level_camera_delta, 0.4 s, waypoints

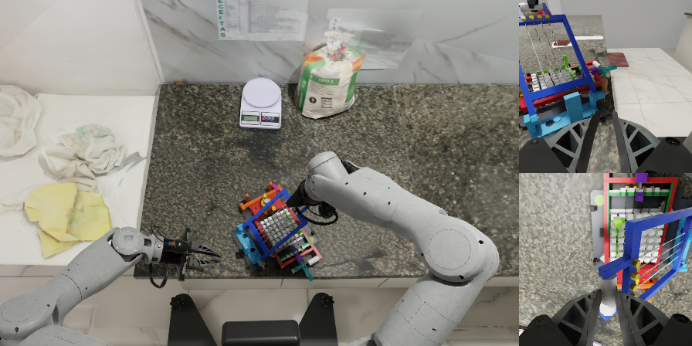R 143 1044 467, -12 97 22, -87 0 -49, 16. L -103 1124 320, 92 38 -2, -2 0 -100, 19. Camera 1236, 2 88 47, 100 -2 0

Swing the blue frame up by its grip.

R390427439500500500489 L500500500500500500501
